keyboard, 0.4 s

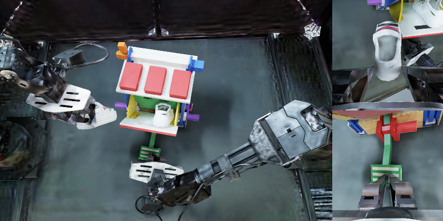R -55 814 184, -24 77 59, 94 34 -7, 0. L -204 582 219, 29 95 -9, 92 -30 -24, 44. Camera 837, -1 92 39, 100 1 0

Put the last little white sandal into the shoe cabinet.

L> d38 f14 w10 e9 x44
